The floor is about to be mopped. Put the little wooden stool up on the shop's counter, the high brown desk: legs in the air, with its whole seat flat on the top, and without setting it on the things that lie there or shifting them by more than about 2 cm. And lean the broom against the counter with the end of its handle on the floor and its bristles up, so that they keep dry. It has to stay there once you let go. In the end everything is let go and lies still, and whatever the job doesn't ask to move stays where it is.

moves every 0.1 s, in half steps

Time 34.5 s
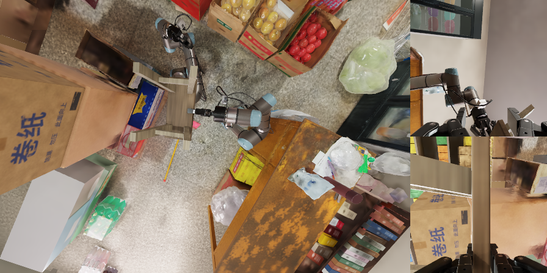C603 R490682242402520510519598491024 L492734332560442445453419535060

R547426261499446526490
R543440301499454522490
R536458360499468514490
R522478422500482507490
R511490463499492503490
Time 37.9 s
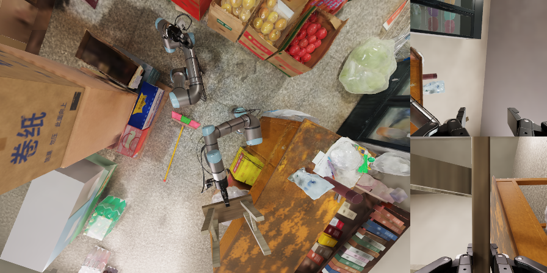C603 R546688105532500405503600501024 L492734332560442445453419535060

R700564415497412502490
R719572427497406502490
R719576443497406502490
R722582455498404501490
R709580470499410503490
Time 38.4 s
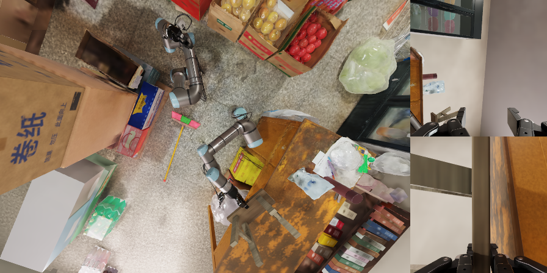C603 R580698094573499432501600500024 L492734332560442445453419535060

R681570484499424503490
R635554493499442503490
R587536498500462500490
R550522498500478500490
R525512499500488500490
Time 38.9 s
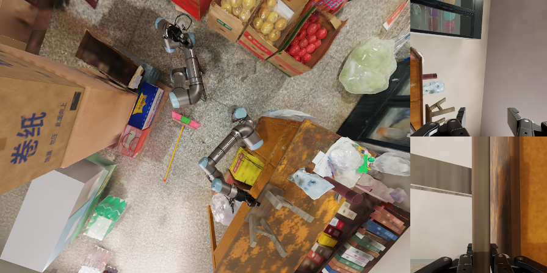C603 R599706093589500455500600500024 L492734332560442445453419535060

R511506498
R503504498
hold
hold
hold
